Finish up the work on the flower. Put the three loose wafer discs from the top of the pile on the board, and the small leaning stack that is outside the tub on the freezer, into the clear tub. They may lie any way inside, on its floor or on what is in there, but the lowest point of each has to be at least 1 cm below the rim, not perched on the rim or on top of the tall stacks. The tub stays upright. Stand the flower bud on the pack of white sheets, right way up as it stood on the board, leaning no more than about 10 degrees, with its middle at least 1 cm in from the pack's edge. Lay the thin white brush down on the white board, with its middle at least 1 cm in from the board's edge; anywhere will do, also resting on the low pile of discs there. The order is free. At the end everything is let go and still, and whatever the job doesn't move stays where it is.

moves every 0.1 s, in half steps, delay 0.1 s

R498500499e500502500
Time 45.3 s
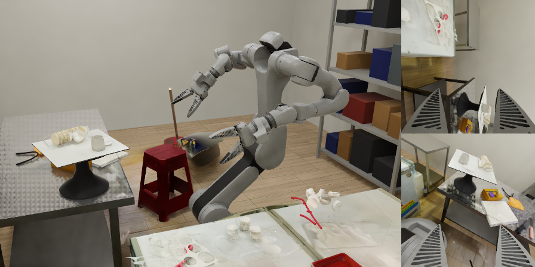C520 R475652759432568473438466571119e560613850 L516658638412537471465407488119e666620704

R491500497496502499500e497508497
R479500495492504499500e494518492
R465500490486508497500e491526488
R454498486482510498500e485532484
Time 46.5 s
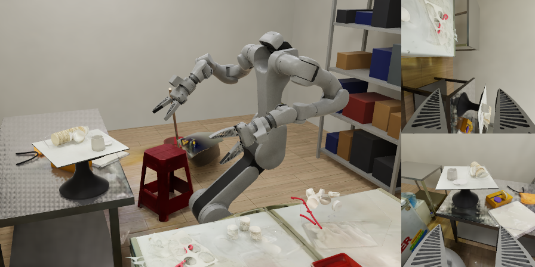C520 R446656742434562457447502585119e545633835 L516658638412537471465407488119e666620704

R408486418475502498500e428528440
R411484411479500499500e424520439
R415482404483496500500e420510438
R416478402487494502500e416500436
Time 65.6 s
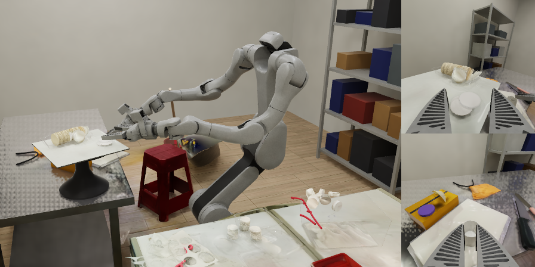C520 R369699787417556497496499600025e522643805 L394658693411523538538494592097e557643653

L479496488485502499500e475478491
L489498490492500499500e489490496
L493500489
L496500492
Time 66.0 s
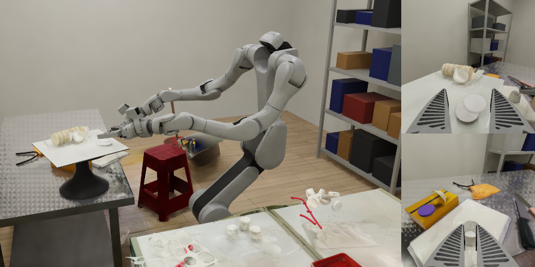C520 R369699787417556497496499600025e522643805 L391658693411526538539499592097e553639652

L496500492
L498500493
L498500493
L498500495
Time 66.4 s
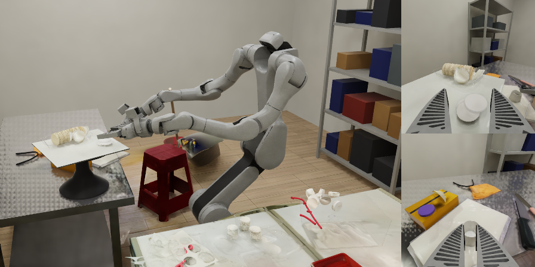C520 R369699787417556497496499600025e522643805 L391658692411527538539499592097e553639652

L497500497
hold
hold
hold
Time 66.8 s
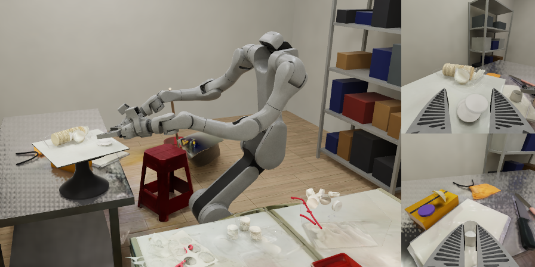C520 R369699787417556497496499600025e522643805 L391658692411527537539500592097e552639652

L494516500499496502512
L487528502501494503512
L488534509502494501506
L490532509
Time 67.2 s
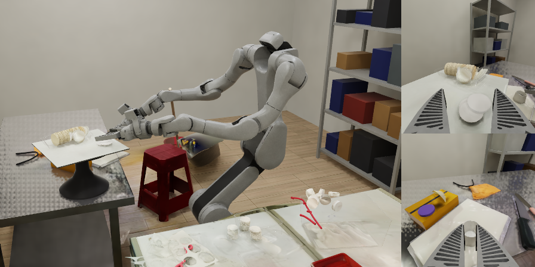C520 R369699787417556497496499600025e522643805 L389661692410526534535500594108e552639654

L492526510500498500500
L494518506499496502500
L494510506
L498512506
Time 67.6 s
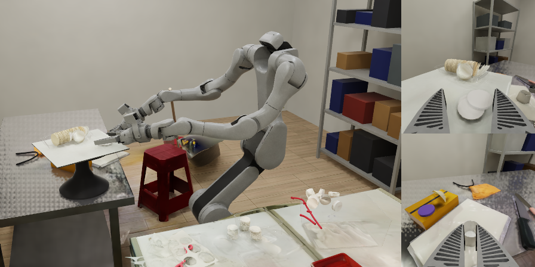C520 R369699787417556497496499600025e522643805 L387665693409525532533500594108e551639656

L499514504
L496510505500498500500
L494508504
L496506505
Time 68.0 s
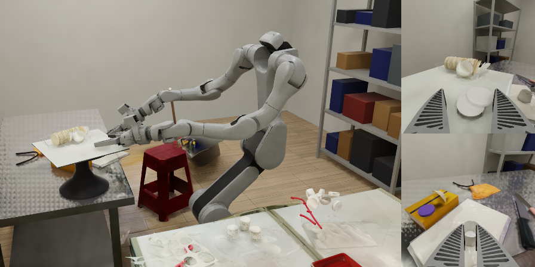C520 R369699787417556497496499600025e522643805 L387668693409525532533500595108e551639656

hold
hold
hold
hold
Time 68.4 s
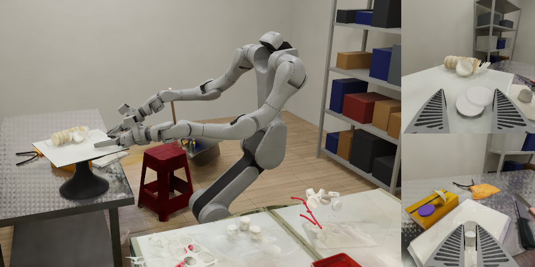C520 R369699787417556497496499600025e522643805 L387668693409525532533500595108e550639657

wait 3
L500498500500498500493
L500498500500498500493
L501502503500500500486
L502508501500500500486
L502506501500500500486
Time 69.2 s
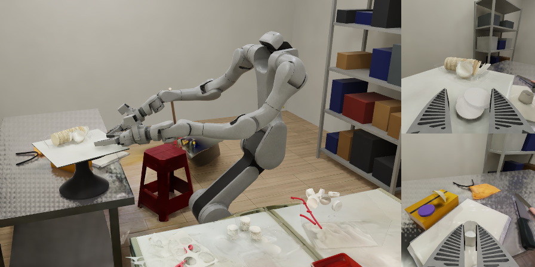C520 R369699787417556497496499600025e522643805 L386667693408525531532500595087e550639657

L502502501500500500486
L500500500500500500486
L500500500500500500486
L500500500500500500486
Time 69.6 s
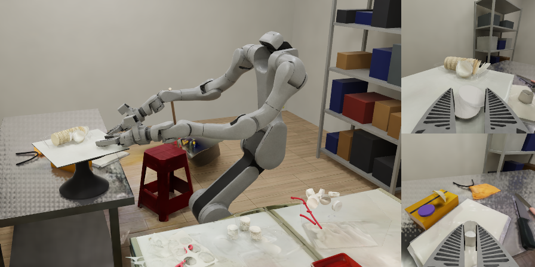C520 R369699787417556497496499600025e522643805 L386668693408525531532500595065e550639657

L500500500500500500486
L500500500500500500486
L501502498500500500486
L501504498501500498489
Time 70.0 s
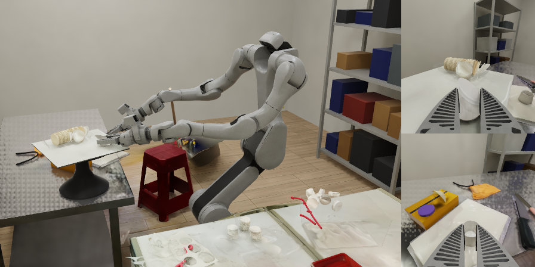C520 R369699787417556497496499600025e522643805 L386667693408524531532500595042e550639657

L501504498501500498494
L501504498
hold
hold
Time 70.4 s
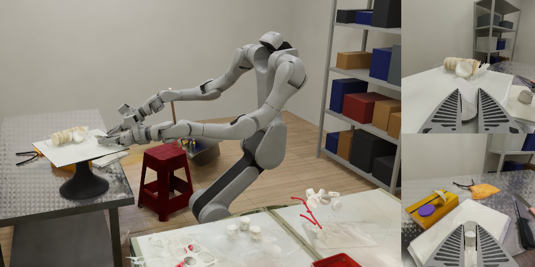C520 R369699787417556497496499600025e522643805 L386667694408525531532500595037e550639657

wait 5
L499498497
L501496498
L501496503500500500495
L502498505500500500495
L503498510500500500492
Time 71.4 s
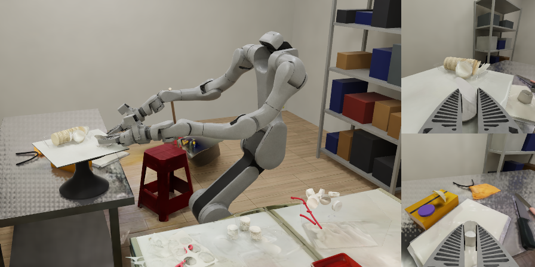C520 R369699787417556497496499600026e522643805 L387667694408525531532500595032e550639657

L502498511500500500492
L503498510499500502492
L502498505499500502495
hold
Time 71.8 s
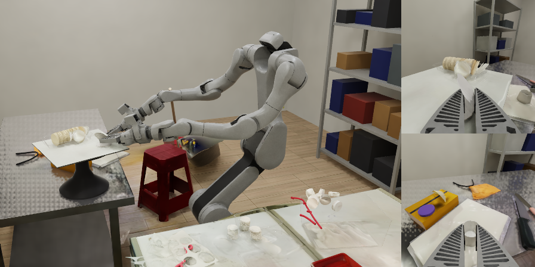C520 R369699787417556497496499600026e522643805 L387667695408525531532500595021e551639658

hold
hold
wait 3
L501498504502500501495
L501498509502500501495
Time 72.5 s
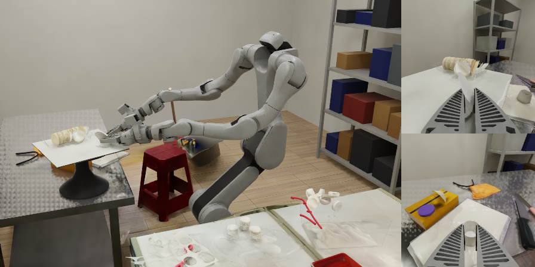C520 R369699787417556497496499600026e522643805 L387667695408525531532500595018e551640658

L502498507500500500495
L501498503500500500495
L500498500500500500495
hold
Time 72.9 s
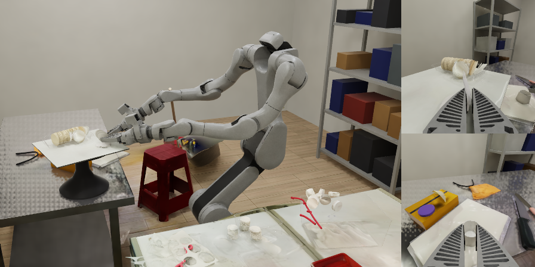C520 R369699787417556497496499600026e522643805 L387667696408525531532500595010e551640658

hold
hold
hold
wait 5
L508454496
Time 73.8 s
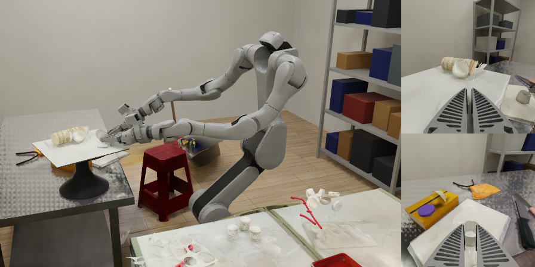C520 R369699787417556497496499600026e522643805 L387667696408525531532500595009e551640658

L515410495
L510434495
L506482496
L503506497
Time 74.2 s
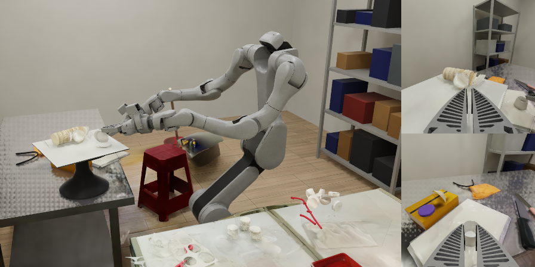C520 R369699787417556497496499600026e522643805 L389655696408525531532501595009e552641658

L501504498
hold
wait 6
L492508506500500500510
L483518513500500500510
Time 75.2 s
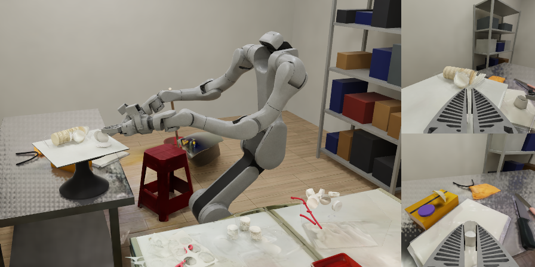C520 R369699787417556497496499600026e522643805 L389657696408525531532500595013e552640658

L483508511500500500506
L486504510
L487508508
L487510508
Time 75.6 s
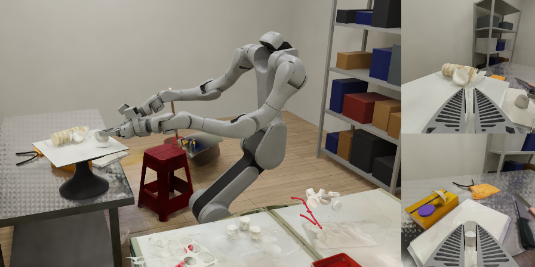C520 R369699787417556497496499600026e522643805 L386661697408525531532500595018e550639659

L488506509
L491504507
L491502507e491488490
L492502506e489488488
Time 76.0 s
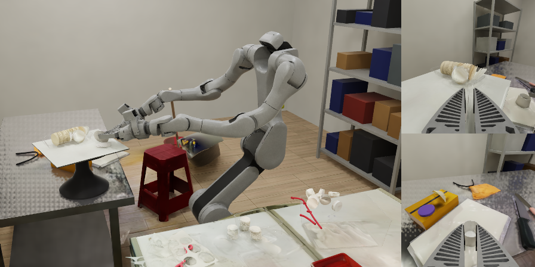C520 R369699787417556497496499600026e522643805 L385663699408526531532500595018e548638659

L492500499
L492500504
L494498506
L495492509
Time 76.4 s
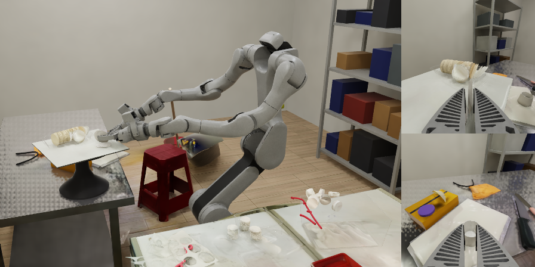C520 R369699787417556497496499600026e522643805 L384665697408526531532501595018e547636658

L497490508
L499490508
L499492508
L499492508
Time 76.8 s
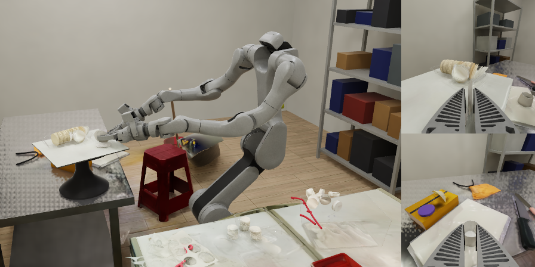C520 R369699787417556497496499600026e522643805 L384665698408526531532501595018e547636658

L499494504
L499496504
hold
hold
